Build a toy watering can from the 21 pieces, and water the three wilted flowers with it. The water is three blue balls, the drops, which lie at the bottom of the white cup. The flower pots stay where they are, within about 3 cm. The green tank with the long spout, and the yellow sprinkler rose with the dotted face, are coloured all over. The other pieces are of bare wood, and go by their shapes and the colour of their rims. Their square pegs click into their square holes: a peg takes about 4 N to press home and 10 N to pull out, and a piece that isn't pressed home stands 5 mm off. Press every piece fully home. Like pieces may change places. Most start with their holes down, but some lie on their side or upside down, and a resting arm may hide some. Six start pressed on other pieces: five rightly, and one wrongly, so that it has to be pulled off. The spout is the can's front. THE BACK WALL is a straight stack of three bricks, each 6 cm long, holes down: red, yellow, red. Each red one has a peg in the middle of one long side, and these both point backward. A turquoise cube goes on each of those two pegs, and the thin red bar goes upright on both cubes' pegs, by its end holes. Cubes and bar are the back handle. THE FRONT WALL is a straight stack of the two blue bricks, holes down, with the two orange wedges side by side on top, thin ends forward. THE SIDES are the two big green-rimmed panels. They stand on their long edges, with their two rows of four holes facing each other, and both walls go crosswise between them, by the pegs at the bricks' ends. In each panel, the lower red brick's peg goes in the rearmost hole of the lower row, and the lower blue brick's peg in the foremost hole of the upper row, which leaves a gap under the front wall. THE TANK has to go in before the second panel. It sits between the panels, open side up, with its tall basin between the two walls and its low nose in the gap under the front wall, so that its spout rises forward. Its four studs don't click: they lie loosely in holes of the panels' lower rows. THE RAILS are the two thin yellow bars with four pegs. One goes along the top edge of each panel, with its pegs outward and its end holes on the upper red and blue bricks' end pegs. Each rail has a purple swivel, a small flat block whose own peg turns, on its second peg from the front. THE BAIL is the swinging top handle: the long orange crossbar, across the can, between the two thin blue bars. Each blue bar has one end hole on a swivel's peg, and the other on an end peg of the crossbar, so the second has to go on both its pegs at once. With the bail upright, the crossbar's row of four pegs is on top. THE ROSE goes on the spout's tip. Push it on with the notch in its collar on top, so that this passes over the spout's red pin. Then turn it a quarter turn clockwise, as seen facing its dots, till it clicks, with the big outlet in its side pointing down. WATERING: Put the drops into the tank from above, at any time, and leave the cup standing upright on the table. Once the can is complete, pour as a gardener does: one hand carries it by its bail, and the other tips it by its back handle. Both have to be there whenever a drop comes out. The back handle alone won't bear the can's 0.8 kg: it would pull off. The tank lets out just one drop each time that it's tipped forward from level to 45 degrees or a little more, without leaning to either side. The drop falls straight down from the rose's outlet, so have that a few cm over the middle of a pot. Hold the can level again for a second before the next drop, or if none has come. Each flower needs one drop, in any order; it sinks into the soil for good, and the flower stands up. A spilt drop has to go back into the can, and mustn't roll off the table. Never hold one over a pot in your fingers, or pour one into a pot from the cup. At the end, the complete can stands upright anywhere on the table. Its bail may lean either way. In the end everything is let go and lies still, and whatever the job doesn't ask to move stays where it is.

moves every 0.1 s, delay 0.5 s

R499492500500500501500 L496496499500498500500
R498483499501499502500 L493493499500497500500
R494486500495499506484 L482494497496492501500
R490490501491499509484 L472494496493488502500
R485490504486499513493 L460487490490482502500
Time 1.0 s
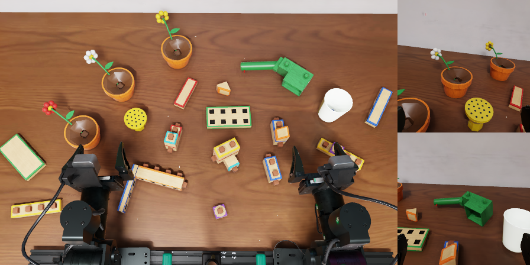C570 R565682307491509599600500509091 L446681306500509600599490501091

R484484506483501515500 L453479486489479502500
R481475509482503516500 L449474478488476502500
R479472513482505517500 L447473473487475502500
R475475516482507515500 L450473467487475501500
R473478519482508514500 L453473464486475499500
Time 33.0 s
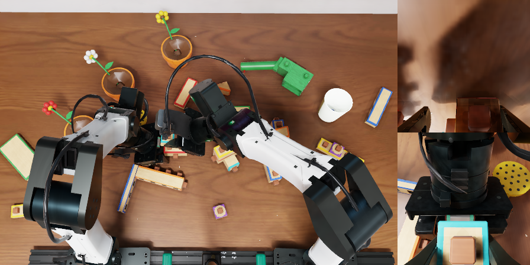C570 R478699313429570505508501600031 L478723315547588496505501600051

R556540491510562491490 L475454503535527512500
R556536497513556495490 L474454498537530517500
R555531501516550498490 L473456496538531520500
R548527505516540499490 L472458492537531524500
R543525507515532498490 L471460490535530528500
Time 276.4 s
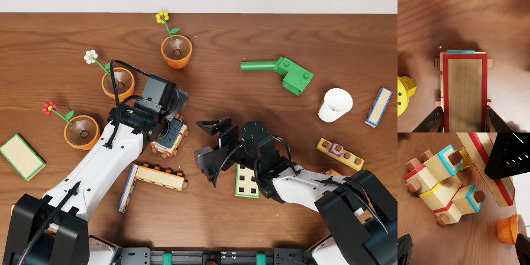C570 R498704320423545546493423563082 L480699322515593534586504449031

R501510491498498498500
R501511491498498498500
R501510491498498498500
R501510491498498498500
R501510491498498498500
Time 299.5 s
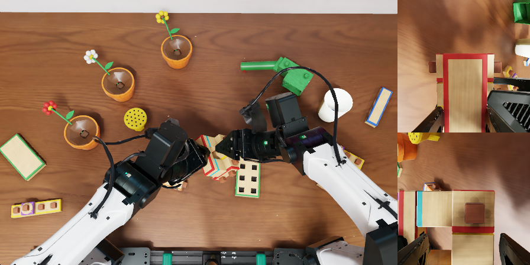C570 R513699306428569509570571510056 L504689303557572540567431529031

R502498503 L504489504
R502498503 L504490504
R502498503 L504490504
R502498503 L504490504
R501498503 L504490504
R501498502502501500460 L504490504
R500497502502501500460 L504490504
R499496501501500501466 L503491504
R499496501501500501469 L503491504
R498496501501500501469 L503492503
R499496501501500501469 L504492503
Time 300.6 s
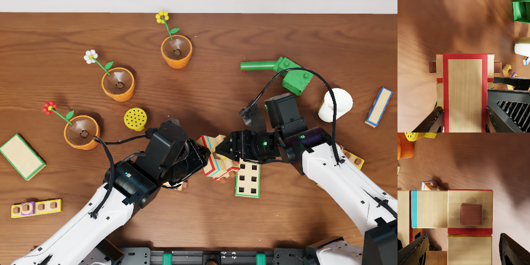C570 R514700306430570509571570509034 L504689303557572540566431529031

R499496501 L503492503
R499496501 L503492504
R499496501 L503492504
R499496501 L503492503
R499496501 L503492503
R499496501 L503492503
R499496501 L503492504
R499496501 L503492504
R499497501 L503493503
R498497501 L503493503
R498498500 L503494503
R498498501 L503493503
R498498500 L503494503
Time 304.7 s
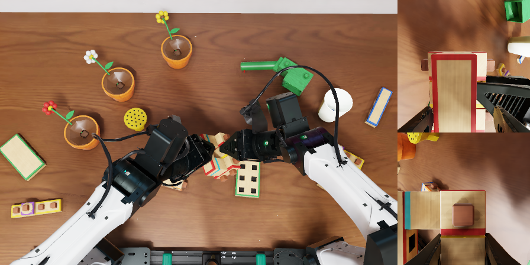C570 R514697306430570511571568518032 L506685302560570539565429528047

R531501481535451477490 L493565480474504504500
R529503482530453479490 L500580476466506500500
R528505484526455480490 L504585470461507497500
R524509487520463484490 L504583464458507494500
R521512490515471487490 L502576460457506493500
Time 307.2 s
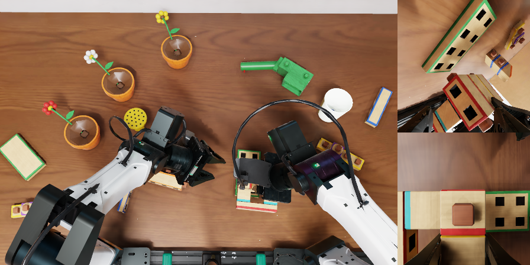C570 R533703289465593508512495599032 L512701297580559493551437559047

R502501499 L488522482492499505500
R502501500 L489520483492499505500
L489520483492499505500
L489520483493499505500
L489520484493499505500
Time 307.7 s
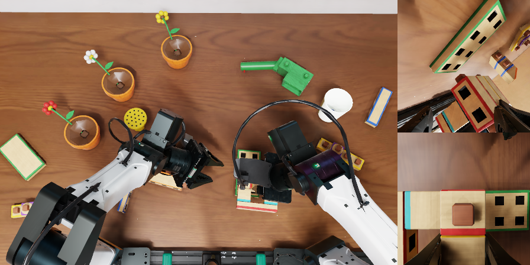C570 R533703289466593509512495599032 L512702296580560492552439560047

L489520483493499505500
L489520483493499505500
L489520483493499505500
L489520483493499505500
L489520483493499505500
L491516487494499504500
L494511493496499503500
L496507496498500502500
L496507497498500502500
L496507497
R500503501500499500490 L496506497498499502500
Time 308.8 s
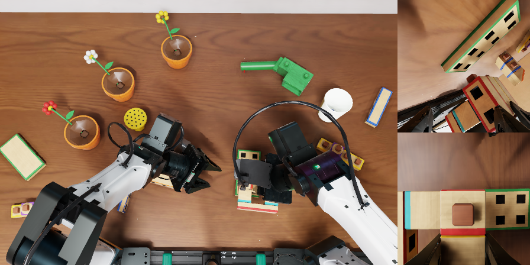C570 R534703289466594509512495599032 L510705293579561490553442562047

R501506502501498501490 L496506497
R500509501 L496506497
R499511498501498501490 L497505498
R497509497 L497505498
R496507496 L497505498
R496504497 L497505498
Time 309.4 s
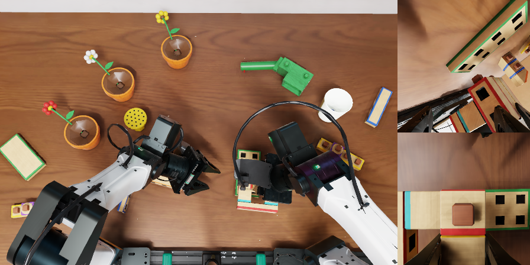C570 R534704289466593509511494599032 L510706292578561489553443563047

R496503497 L497505498
R497502497 L497505498
R497500498 L497504499
R497500498 L498503500
R497500498 L498503500
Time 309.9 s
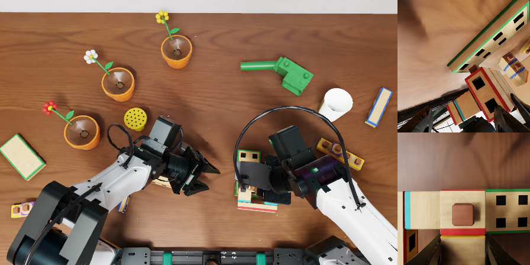C570 R534707289465593511511492599032 L510707292578561489553444563047

R497500498 L498503500
R497500498 L498503500
R497500498 L499502500
R497499499 L499502500
R498499499 L499502500
L499502500
L499502500
L499502499
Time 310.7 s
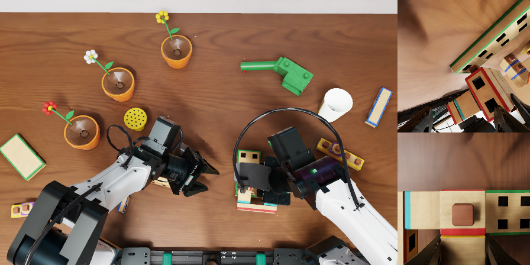C570 R534708289465593511510492599032 L509707292578562489553444564047

hold
hold
hold
hold
R498500499
R496499498
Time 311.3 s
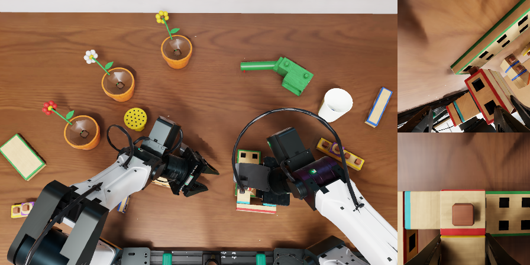C570 R533708289465593510510493599032 L509708292578562489553445564047

R497500498
R499500500
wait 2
R500502500499501499490
R501504500498501499490
R501507499497500498490
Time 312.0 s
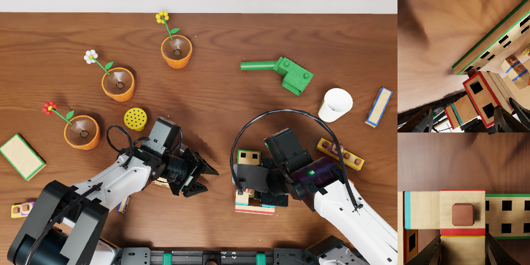C570 R532708288465593510510493599032 L509708291577562489554445564047

R502509499496500498490
R503510498495500497490
R503509498496500497490
R503509496496500498490
R503509494496500498490
R503508494496500498490
R503508495496500498490
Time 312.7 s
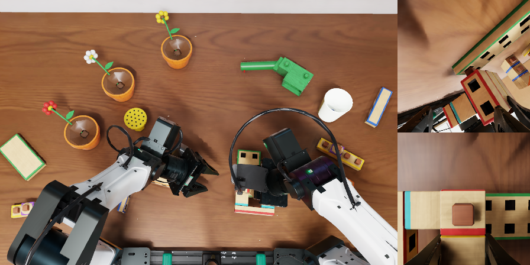C570 R533709287466594507510496599032 L509708291577562489554445564047

R503507496496500498490
R503507496497500498490
R503506496497500498490
R503506496497500498490
R503506496497500498490
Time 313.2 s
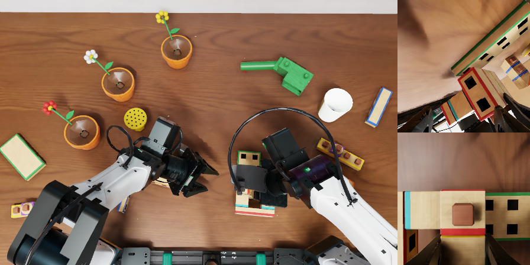C570 R533710287467594506510497599032 L509708291577562489554445564047

R503506496497500498490
R503506496497500498490
R503506496497500498490
R502506496497500498490
R507509496497500498490
R512511496497501498490
R513514494496500500490
R513516493495500501490
R515519491495500497490
R517522489495500494490
R519524486494500490490
R523527482492501488490
R525528482492501486490
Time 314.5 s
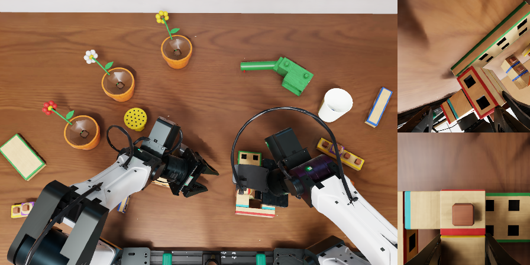C570 R533712287463593505511499599032 L509708291577562489554445564047

R527529481492501485490
R527528482492501485490
R527528482492501485490
R527528482494501485490
R527528482496501485490
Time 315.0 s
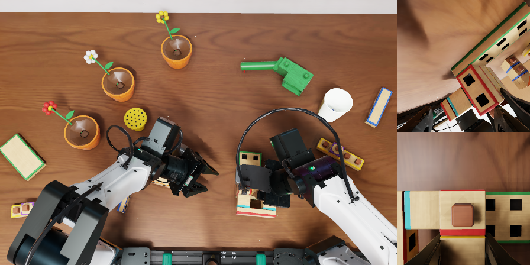C570 R534712287462592504510499599032 L509708291577562489554445564047

R527528482495501484490
R526527483494501482490
R526527484491501482490
R526527485490501483490
R526527484489501485490
R526527483490501487490
R526528482491501489490
R526528481492501490490
R526529480493501490490
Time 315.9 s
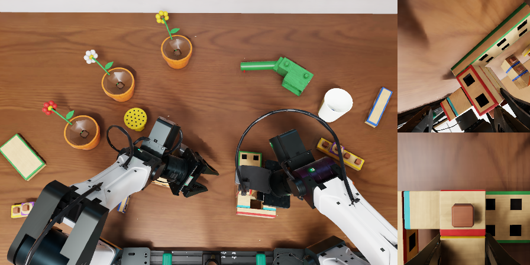C570 R534712287463593504510500599032 L509708291577562489554445564047

R525529480495501489490
R525529480495501486490
R525529480495501484490
R526529481493502484490
R526528482491502484490
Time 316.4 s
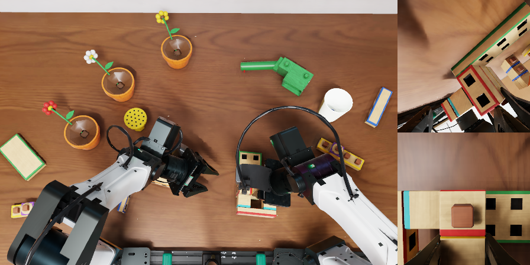C570 R534712287462592503510501599032 L509708291577562489554445564047

R525528483491501485490
R525528483491501485490
R514516492495501492490
R502504500499500499490
R495495504502499503490
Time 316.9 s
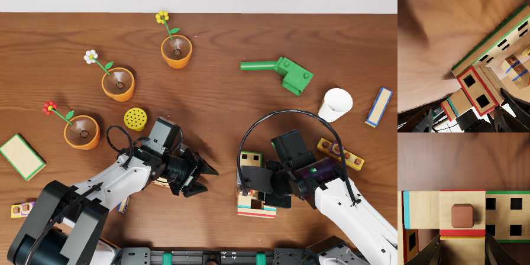C570 R534712287462592505510498599032 L509708291577562489554445564047

R489487508504499507490
R492492505502499505490
R494495503501499504490
R495495503501499504490
R494495503501499504490
R494494504501499504490
R494495503501499504490
R494495504501499504490
R494495503501499504490
R494495503501499504490
R494495503501499504490
R494495503501499504490
R494495503501499504490
R495495503501499503490
R498496503
R499496504
R499496504
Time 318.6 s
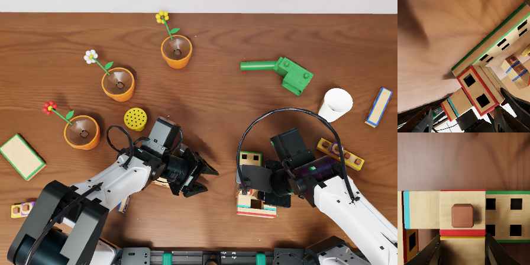C570 R534712287462592504510499599032 L509708291577562489554445564047

R499496504
R499496504
R499496504
R499496504
R499496504
R500497503
R500499502
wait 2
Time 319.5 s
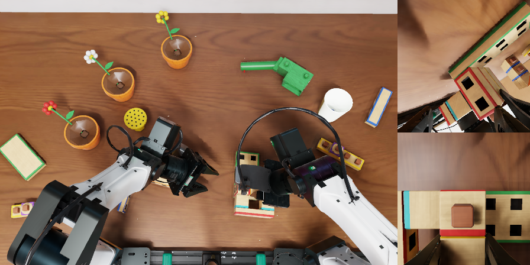C570 R533712287459591503509500600032 L509708291577562489554445564047

R501500501501501500521
R501500501501501500521
R501500500501501500517
hold
R502500500
R502501500
